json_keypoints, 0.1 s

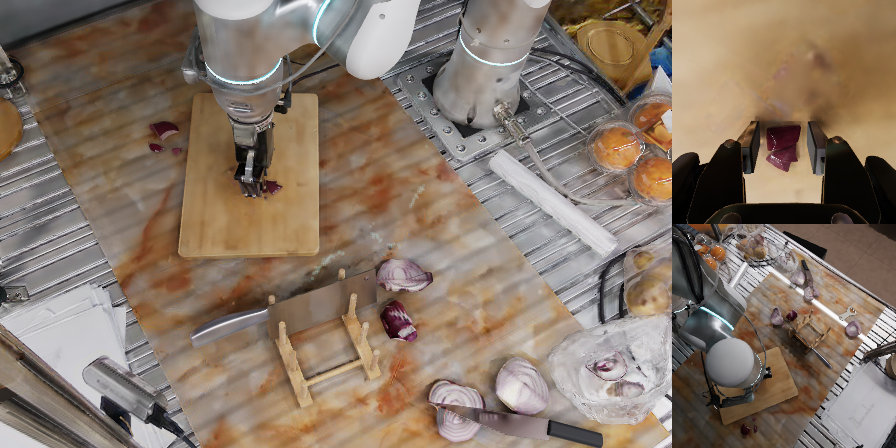R 450 -6 32, 0 0 -100, -60 -80 0, 38. Camera 642 543 999, -25 -38 -89, -88 48 4
{"arm": {"points": [449.7, -6.2, 152.3, 467.4, 16.9, 32.4, 432.5, -29.3, 32.3]}}

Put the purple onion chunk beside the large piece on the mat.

{"arm": {"points": [449.3, -5.8, 150.5, 455.5, 2.2, 30.5, 443.5, -13.8, 30.5]}}
